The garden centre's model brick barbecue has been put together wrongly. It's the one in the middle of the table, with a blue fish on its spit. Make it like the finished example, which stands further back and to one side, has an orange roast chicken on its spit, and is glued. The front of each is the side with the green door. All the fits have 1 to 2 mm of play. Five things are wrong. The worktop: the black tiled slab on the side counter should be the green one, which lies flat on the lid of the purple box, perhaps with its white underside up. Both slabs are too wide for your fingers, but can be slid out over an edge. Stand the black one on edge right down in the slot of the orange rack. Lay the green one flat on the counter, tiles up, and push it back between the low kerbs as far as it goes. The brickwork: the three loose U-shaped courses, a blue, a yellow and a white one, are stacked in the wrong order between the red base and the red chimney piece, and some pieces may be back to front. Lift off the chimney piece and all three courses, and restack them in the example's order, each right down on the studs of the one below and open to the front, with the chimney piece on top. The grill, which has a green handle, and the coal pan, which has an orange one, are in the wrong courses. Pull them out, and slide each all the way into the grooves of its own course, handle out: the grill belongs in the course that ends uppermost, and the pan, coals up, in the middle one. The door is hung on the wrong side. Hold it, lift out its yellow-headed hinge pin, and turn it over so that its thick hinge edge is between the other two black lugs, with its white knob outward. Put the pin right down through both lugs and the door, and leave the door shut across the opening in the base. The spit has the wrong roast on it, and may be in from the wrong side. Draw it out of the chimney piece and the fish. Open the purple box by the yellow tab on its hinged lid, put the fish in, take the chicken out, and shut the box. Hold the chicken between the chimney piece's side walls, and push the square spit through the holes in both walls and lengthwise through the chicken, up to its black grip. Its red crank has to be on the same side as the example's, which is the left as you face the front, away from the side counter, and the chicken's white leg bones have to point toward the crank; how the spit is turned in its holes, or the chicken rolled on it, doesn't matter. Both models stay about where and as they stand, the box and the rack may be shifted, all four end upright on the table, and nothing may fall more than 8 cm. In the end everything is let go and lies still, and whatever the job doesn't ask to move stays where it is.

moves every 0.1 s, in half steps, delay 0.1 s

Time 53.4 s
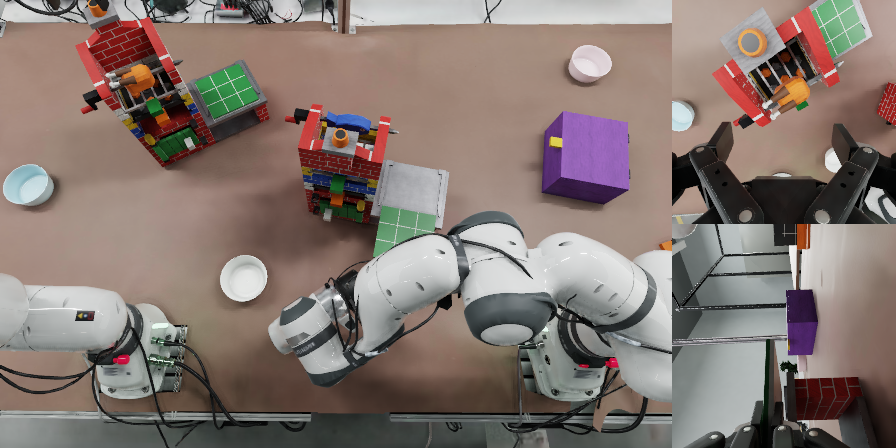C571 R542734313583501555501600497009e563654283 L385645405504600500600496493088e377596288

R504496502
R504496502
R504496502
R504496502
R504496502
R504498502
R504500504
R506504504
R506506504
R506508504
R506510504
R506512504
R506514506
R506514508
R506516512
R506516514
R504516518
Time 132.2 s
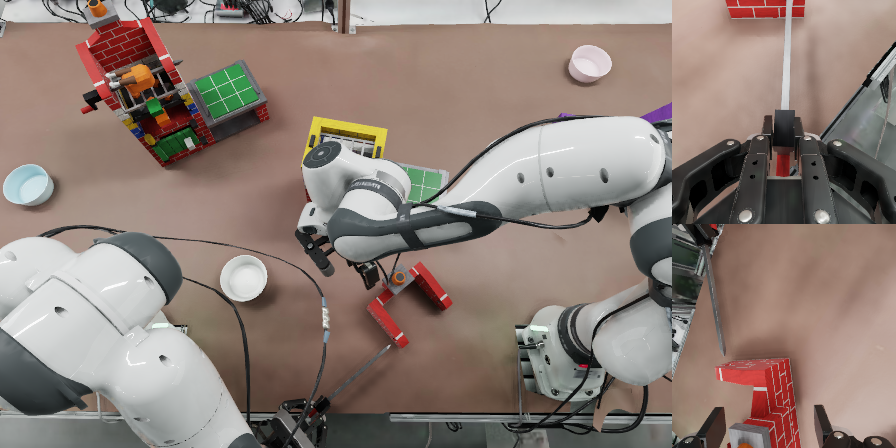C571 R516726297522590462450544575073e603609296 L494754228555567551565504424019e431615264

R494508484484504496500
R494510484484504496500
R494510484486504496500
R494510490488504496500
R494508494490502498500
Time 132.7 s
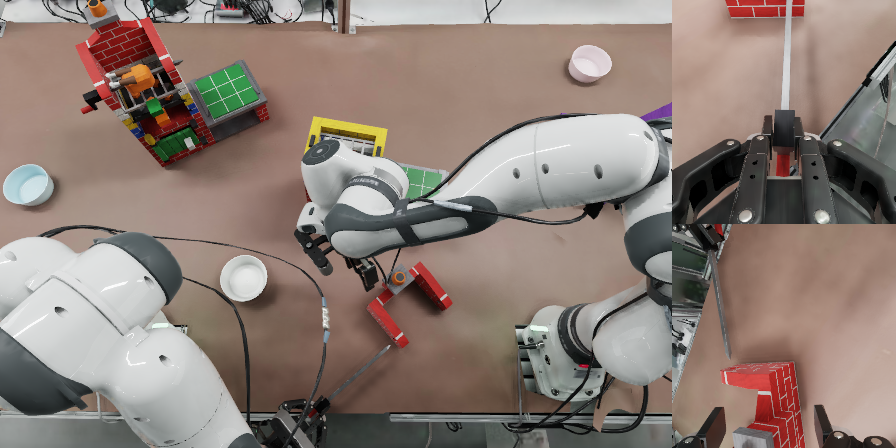C571 R516727296523588458451547573073e602610298 L494754228555567551565504424019e431615264

R496504496
hold
R500496498
R502494496
R502494496
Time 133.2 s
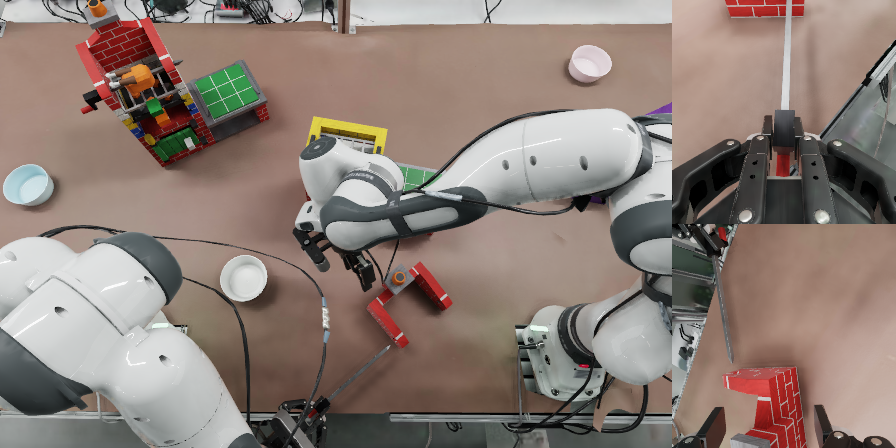C571 R515728296523586454452551572073e601612301 L494754228555567550565504424019e431615264

R504496498
R504496500
R506496502
R506498502
R506498502
R506498502 L502502502
R506498502 L502504502
R506498500 L504506504
R506498500 L504510504500502502490
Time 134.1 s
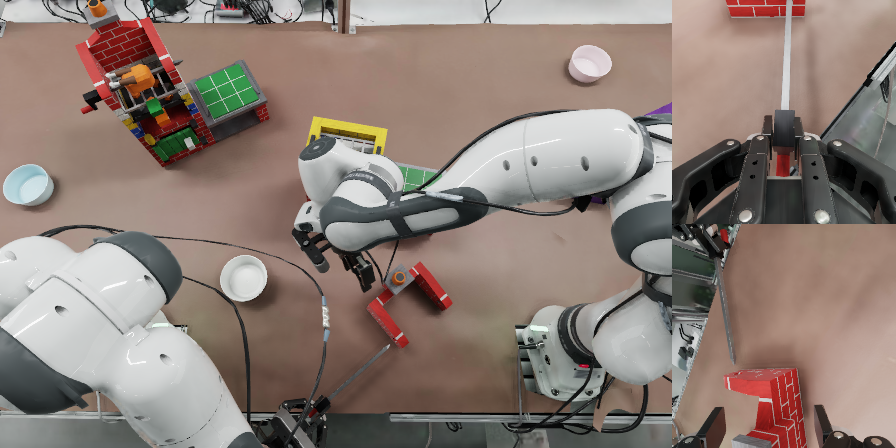C571 R514727295523586454452551572073e601612300 L494754228554567551566504425019e431615264

R506500498 L506510506
R506502498 L508510506
R504502498 L510508508
L510508506
L512508506
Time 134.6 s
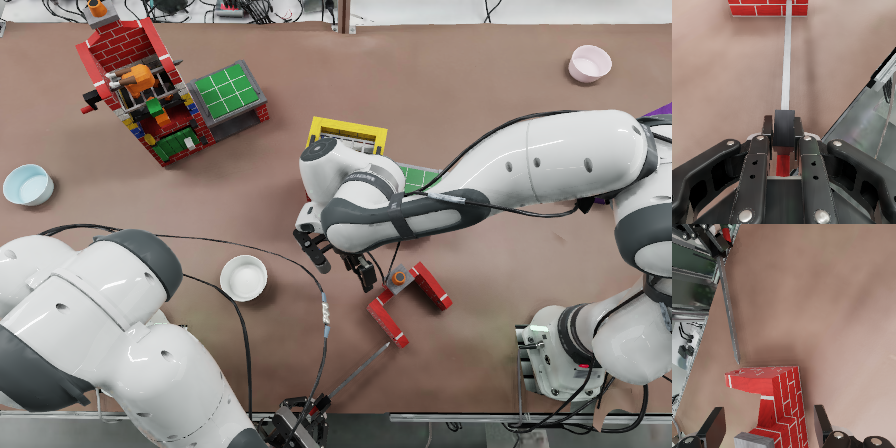C571 R515727295523586455452551572073e601612300 L494754229554568551566504425019e431615265

L514506504
L514506504
L516506504
L518506504
L520504504
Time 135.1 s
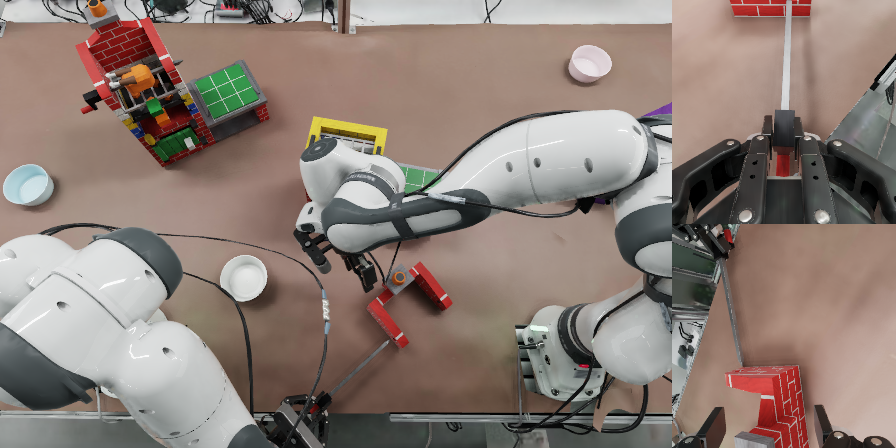C571 R516727295524586455452551572073e601612300 L495755231553568551567504426019e431615265

L520504504
L522504504502506500490
L522506504502506500490
L524506506502506500490
L524506506502506500490
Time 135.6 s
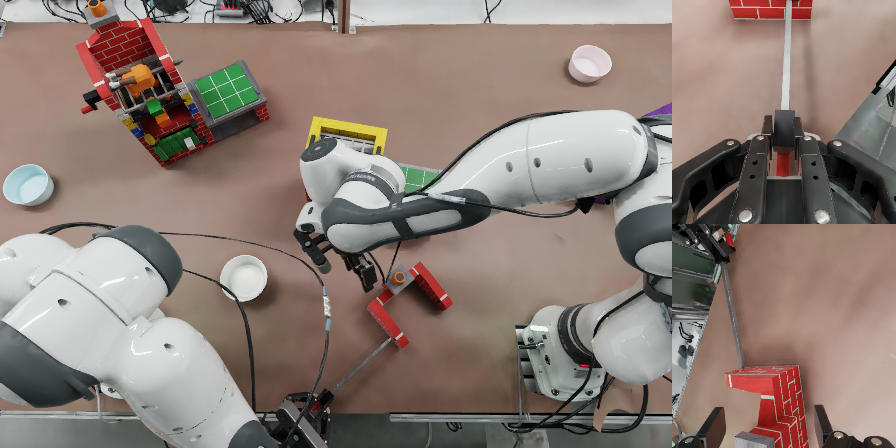C571 R516727295524586455452551572073e601612300 L496755232553568551567503426019e431615266

L526506506502506500490
L526506508504506500490
L528508510504506500490
L524508508504506500490
L522508506
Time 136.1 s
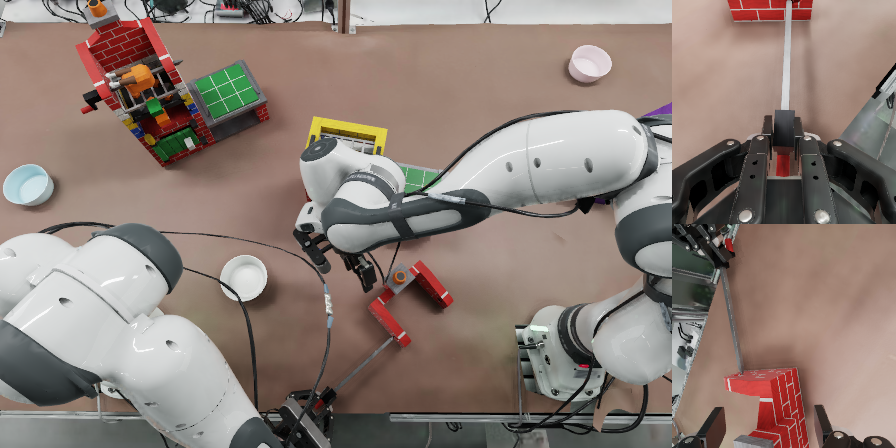C571 R515727295523586455452550572073e601612300 L498755233554567551566503425019e431615266

L518508502
L518508502
L516508502e516514512
L516508502
L514508500
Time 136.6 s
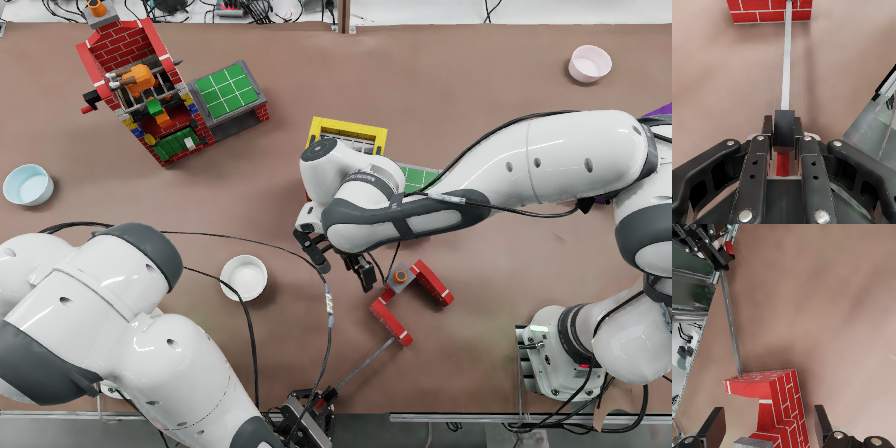C571 R515727295523586455452550572073e601612300 L499755234555567550566503425019e431615266

L508510498
L504512496
L500510496
L498506496
L496504496
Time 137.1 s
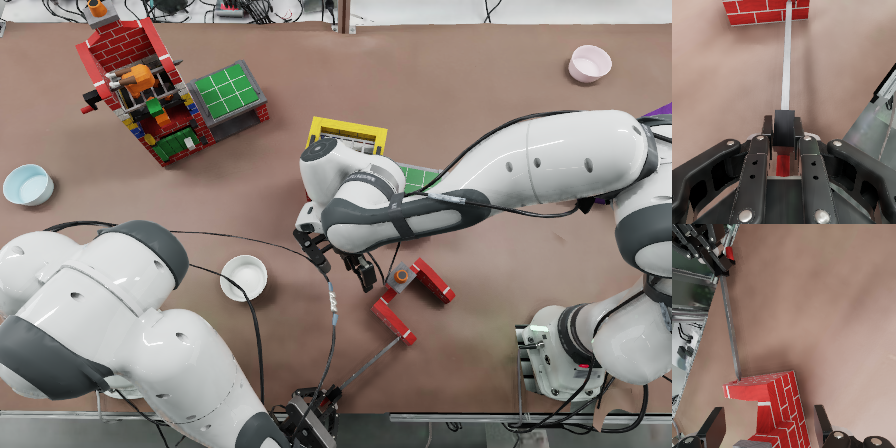C571 R515727295523586455452550572073e601612300 L501756234555567550564504424019e433617268

L496500498
L496498498
L496494498
L498494500
L498496500
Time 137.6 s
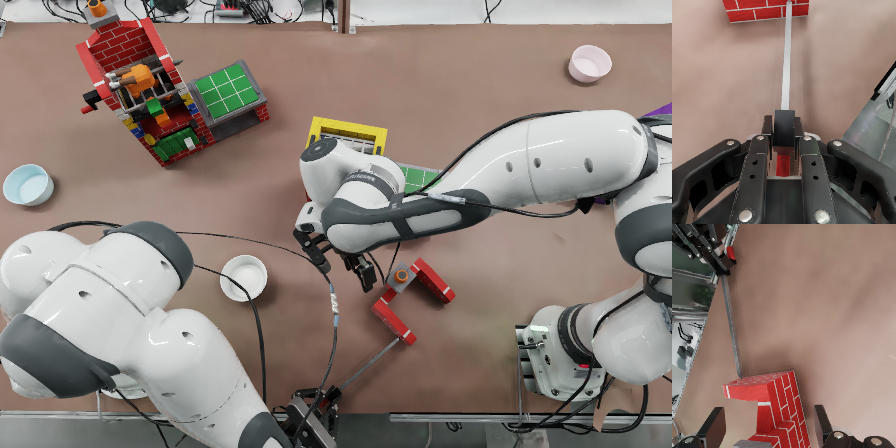C571 R515727295523586455452550572073e601612300 L500756233555567550564504424019e434617268

L498496502
L498496502
L498496502
L498496502
L494496498
L490496494
L494496488500496500490
L498496486500492500490
L504496482500490500490
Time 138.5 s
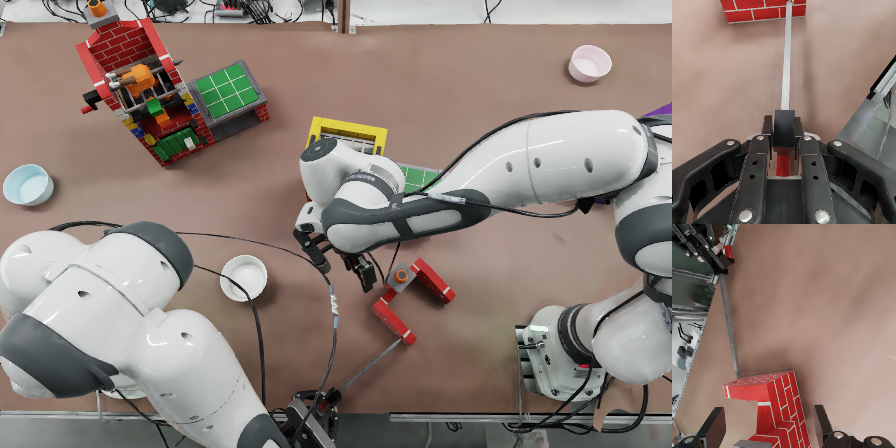C571 R515727295523586455452550572073e601612300 L500755232555567550564504424019e434618267

L510498476500486500490
L512502472500486502490
L510506472500488502490
L508510474500490504490
L506512478502490504490
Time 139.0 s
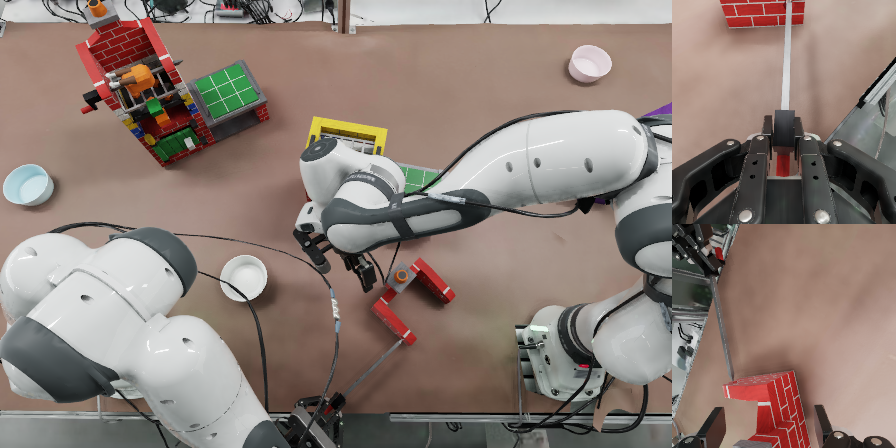C571 R515727295523586455452550572073e601612300 L503753230554566553568503427019e435618266

L506512480502490504490
L504512484502492504490
L504512488502494506490
L502512494502494506490
L502512498502496506490
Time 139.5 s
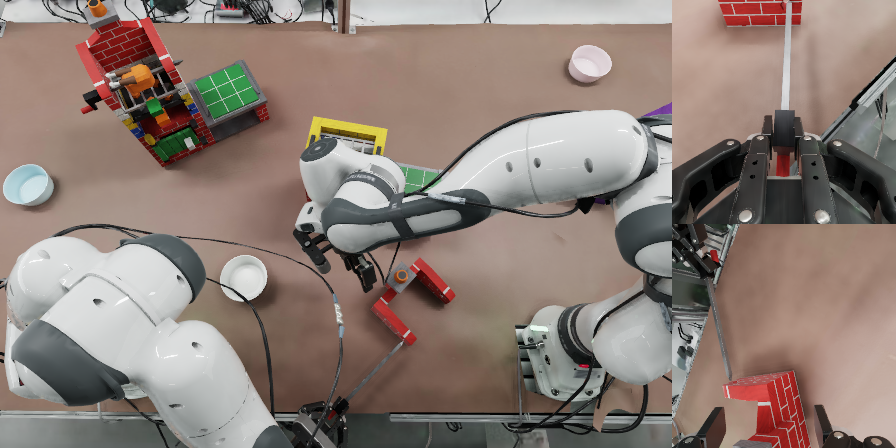C571 R515727295523586455452550572073e601612300 L505753228552566555571502429019e437621265

L500512498502496504490
L498512498502496504490
L496512498502496504490
L496512498502498506490
L496512498
L498512498
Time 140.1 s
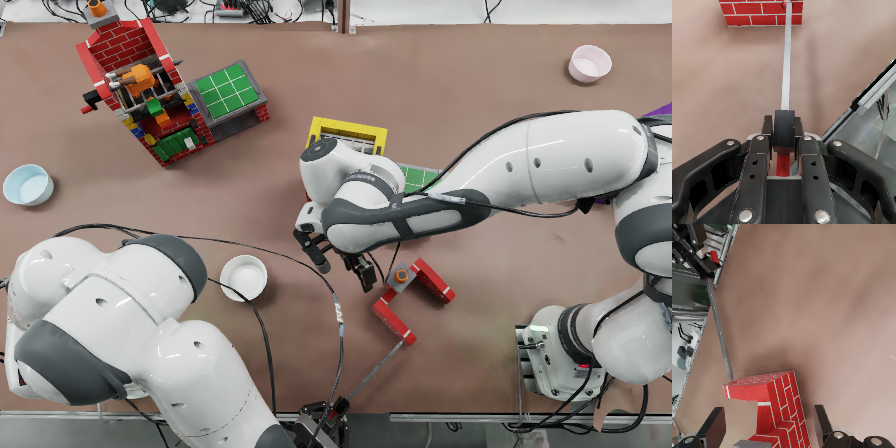C571 R515727295523586455452550572073e601612300 L505753228551566555571503430019e437621265

L500510496
L500506496
hold
hold
L500496504
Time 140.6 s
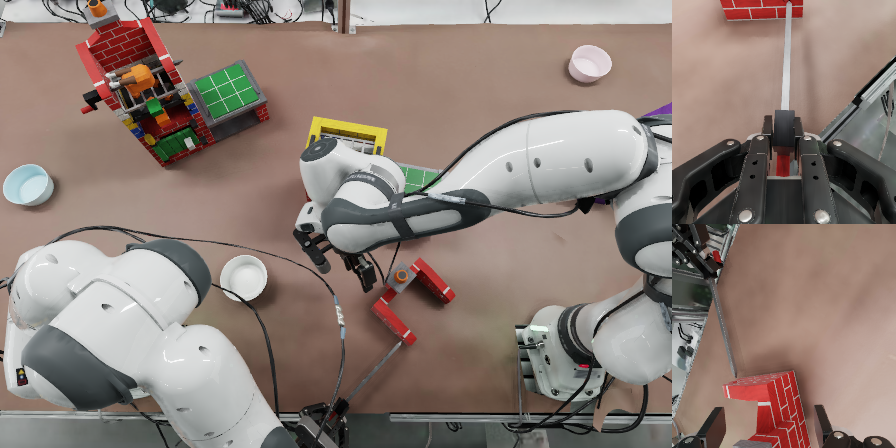C571 R515727295523586455452550572073e601612300 L505755227549567556572505430019e438622264

L500496504
L500496504
L500496502
L500496502
L500496502
L500496502
L500496502
L500496504
L500494504
L500494506
L500492506
L502492508
L502492508
L504492508
L504494506
L506494506
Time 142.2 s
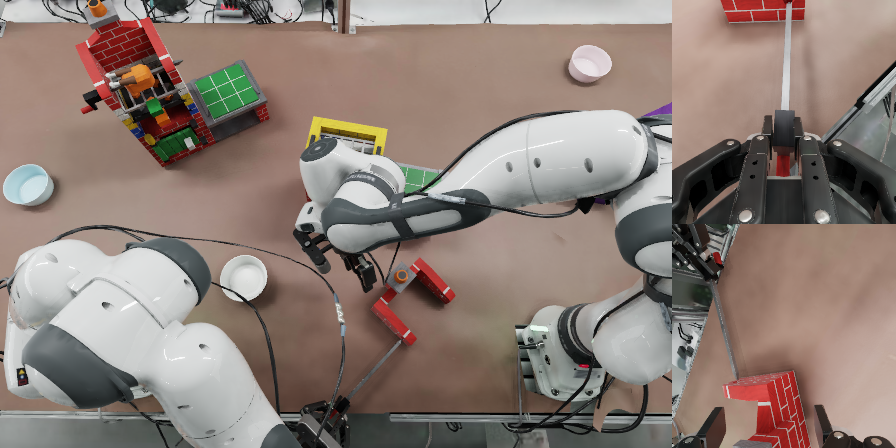C571 R515727295523586455452550572073e601612300 L505755228549566556572506431019e438622265

L506496506
L510496508500502498490
L512496510
L514498510
L514498508
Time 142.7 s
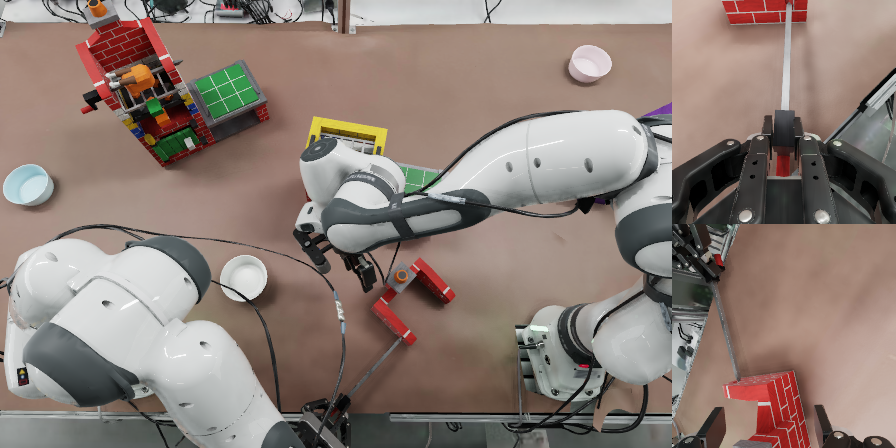C571 R515727295523586455452550572073e601612300 L506755229548566557572506431019e438622265

L514498506
L512500506
L510500504
L508500504
L508500504
L508500504
L508500504
L506500502
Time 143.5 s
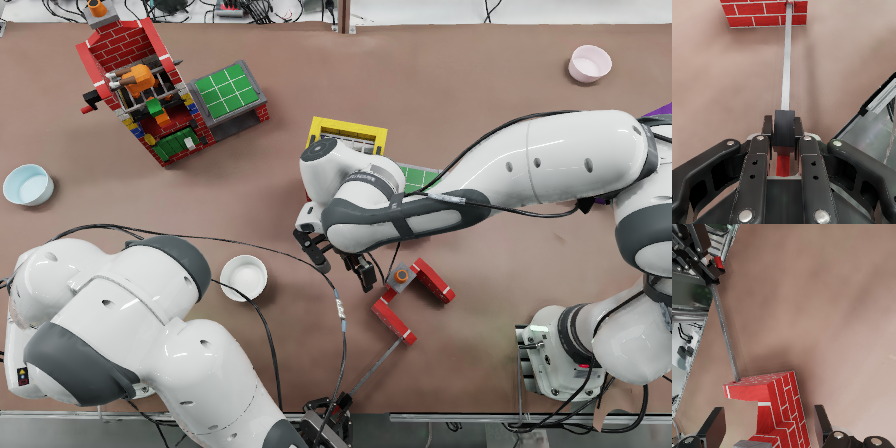C571 R515727295523586455452550572073e601612300 L507755230549566557572506431019e438622265

hold
hold
L498498496
L496498496
L498498496
L498498496
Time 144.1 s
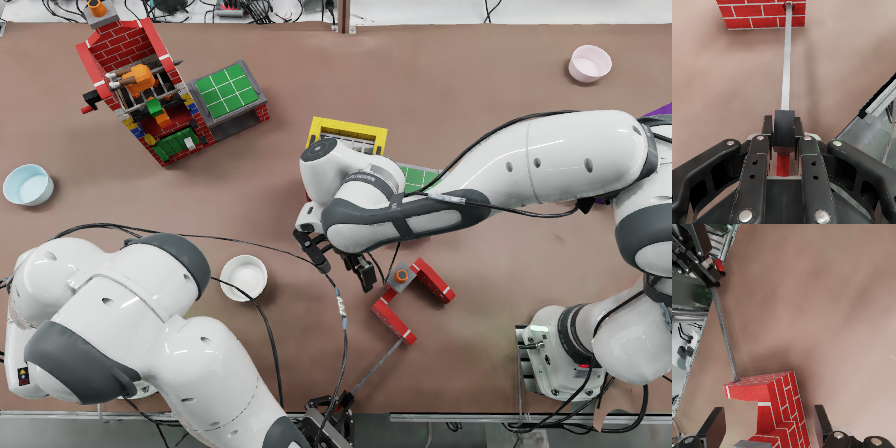C571 R515727295523586455452550572073e601612300 L507755231549566557572506431019e438622266

hold
hold
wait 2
R522490508510510496500 L502502500500498498490
R544480514520520492495 L504504500
R588464527538538486495 L506504502502498496490
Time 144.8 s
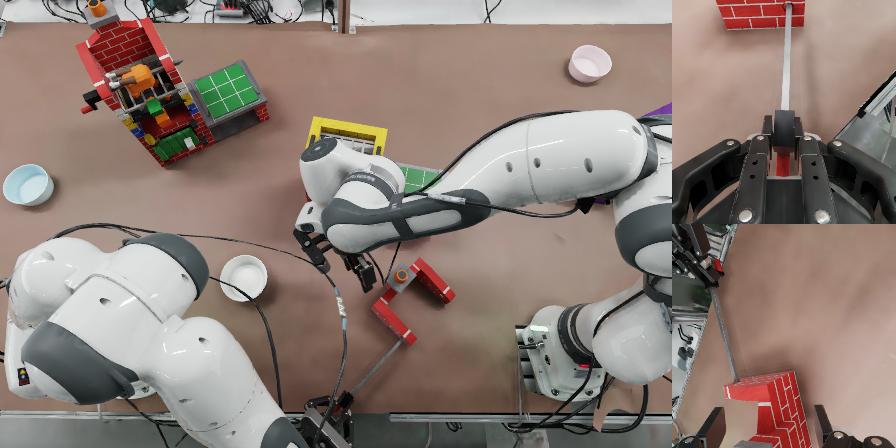C571 R515727295523586455455550573073e602610298 L507755231550566556572505430019e438622266

R630446541554552482500 L506506504
R672434557566566478500 L506508506
R698430569572576475500 L506510508
R711440577572584477500 L508510510504498498490
R713454583568590480500 L510512510
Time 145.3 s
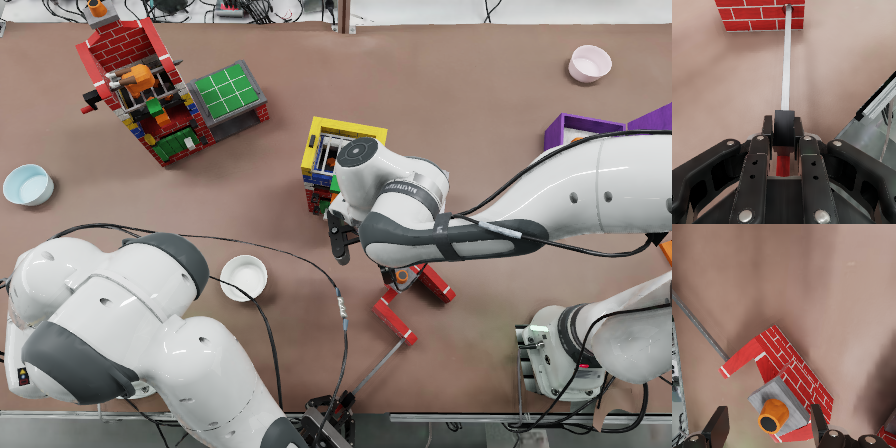C571 R534720302523593472493530595068e615600283 L508754231551565556571504430019e438622266

R707478593562594486500 L510512512
R701494599554596490500 L510514510
R691514605546596494500 L510514510
R683526609540596498500 L510514508502496498490
R673532613536598502500 L508514506
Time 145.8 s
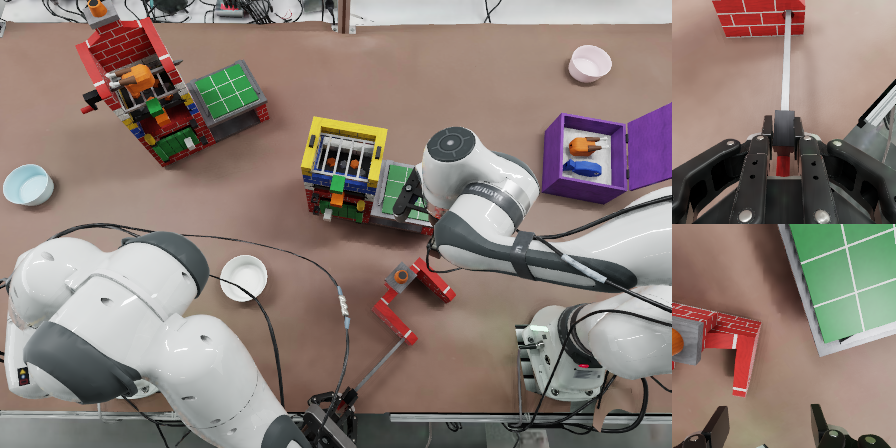C571 R569719320521597489558496581068e632595259 L510755233552564556571504430019e438622266

R667534615532600504500 L506514504
R663528617530602506500 L504514502
R661524617528604506500 L502514500
R655514621524608506500 L502514500
R649506623522610506500 L502514500
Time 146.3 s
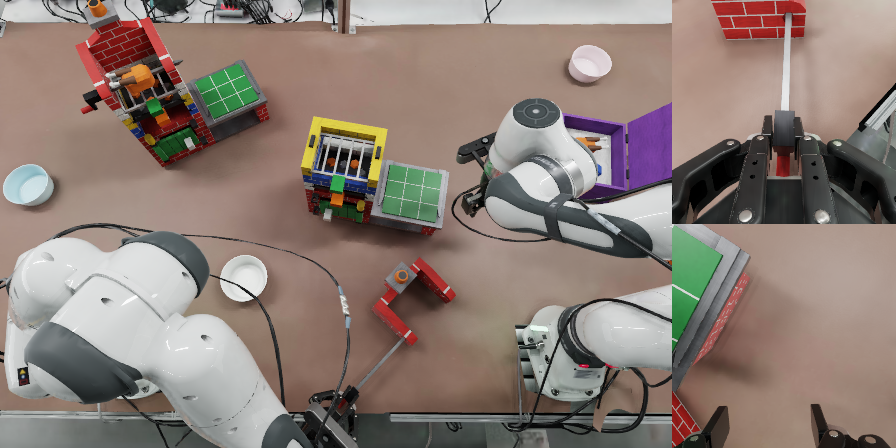C571 R594726340511599493595492532068e634595256 L510755234553563557571503430019e438622266

R643500623516612508500 L502512498
R639500625512612510500 L502508498
R641508621506610512500 L500506500
R643514619500608512500 L498504500
R647522613496606514500
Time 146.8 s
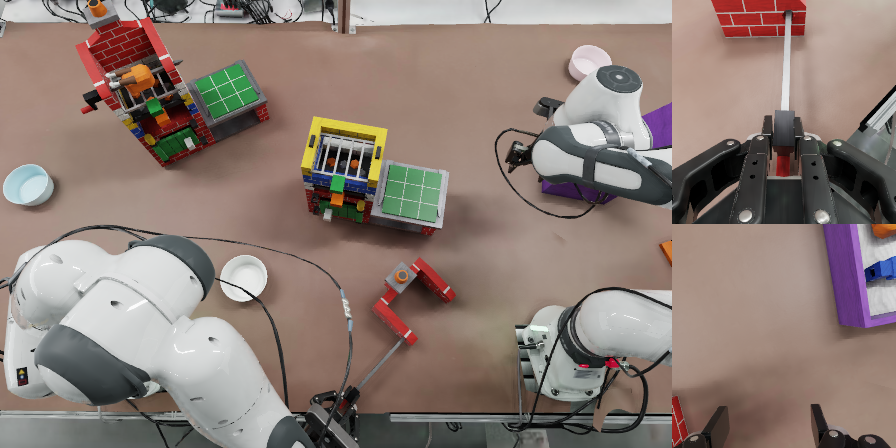C571 R621726362502600499591498459068e634594264 L511756233552563558572504431019e439624265

R649528609494604514500
R649534603494600514500
R649534599494598514500
R637532589494586514500
R625530581494578514500
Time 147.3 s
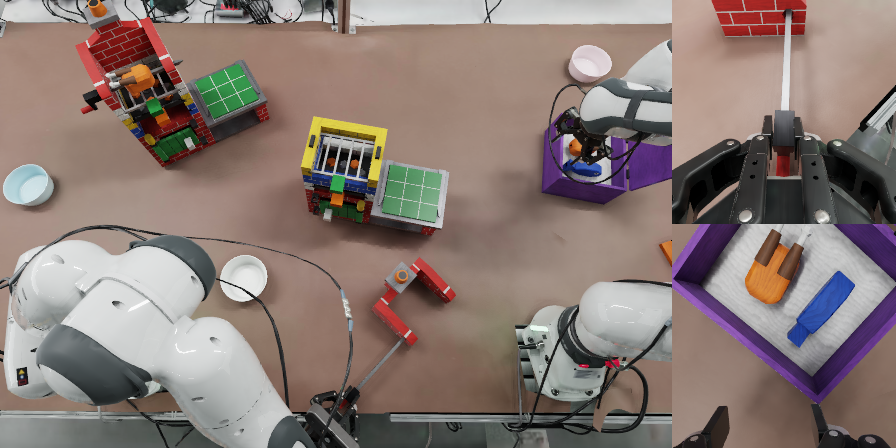C571 R650730379493600498546502411068e641596283 L511756233552563558572504431019e440624265

R602524569494564512500
R586518557494554510500
R564512544494542508500
R550506534494532508500
R538502524496524506500 Le504504510
